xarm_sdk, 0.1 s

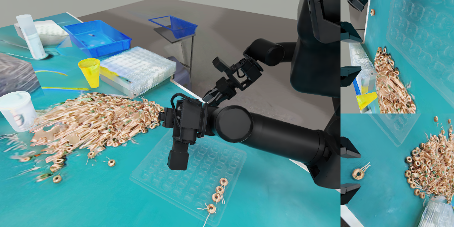R 281 -52 47, 61 35 -71, 50 -87 0, 45. L 334 201 142, 52 -62 -59, 84 49 23, 43. Camera 110 691 590, 33 -71 -63, -91 -42 0
right.set_servo_cartesian([280.6, -52.0, 47.4, 179.9, -44.5, 29.8])
right.set_gripper_position(360)
left.set_servo_cartesian([334.2, 200.7, 142.5, 158.7, 51.0, 103.4])
left.set_gripper_position(339)

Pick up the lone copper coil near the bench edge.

right.set_servo_cartesian([285.6, -50.4, 42.7, 179.9, -44.9, 30.2])
right.set_gripper_position(269)
left.set_servo_cartesian([334.4, 199.9, 142.1, 158.8, 51.0, 103.3])
left.set_gripper_position(332)
